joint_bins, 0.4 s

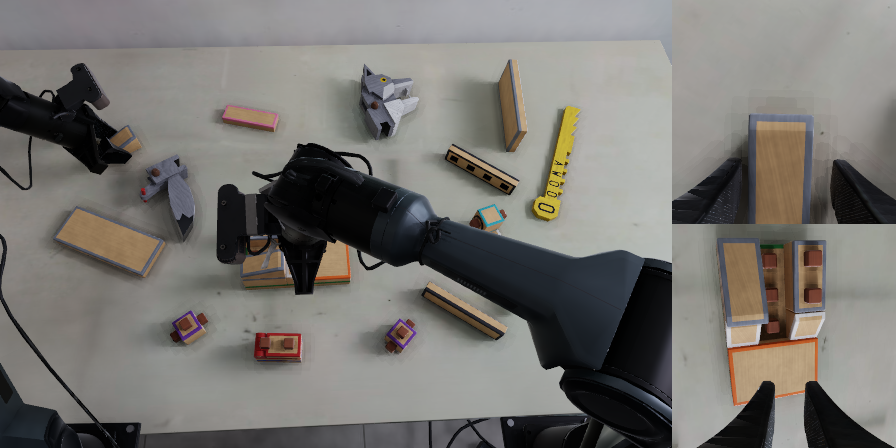R joints 56 109 -87 -11 61 -30, 268 28 157, 28 8 -96, 96 1 29, 15. L joints 18 139 -101 -35 56 94, 494 351 23, 27 -42 -87, -84 -54 1, 51. Camera 4 0 717, 44 -3 -90, -2 -100 2

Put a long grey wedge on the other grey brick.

110 101 148 121 118 139 84 128 129 128 128 127 128 122
